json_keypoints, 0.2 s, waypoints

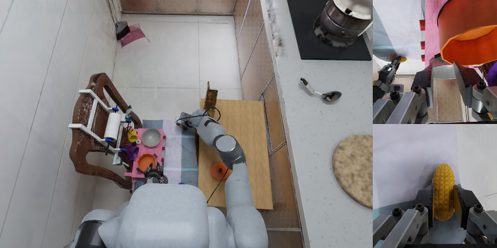R 643 21 27, 29 31 -91, 95 -18 24, 24. L 339 141 189, 70 10 -71, -15 99 -1, 23. Camera 28 -34 1420, 41 2 -91, 5 -100 1
{"right": {"points": [608.3, -16.4, 135.4, 621.8, 25.2, 21.6, 663.4, 17.3, 32.0]}, "left": {"points": [255.0, 129.3, 273.9, 335.3, 162.4, 188.3, 341.9, 119.6, 188.9]}}

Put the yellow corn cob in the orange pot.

{"right": {"points": [607.7, -17.9, 134.6, 632.4, 21.1, 23.4, 651.5, 17.5, 28.2]}, "left": {"points": [255.2, 129.1, 274.0, 335.4, 162.5, 188.4, 342.1, 119.2, 189.0]}}
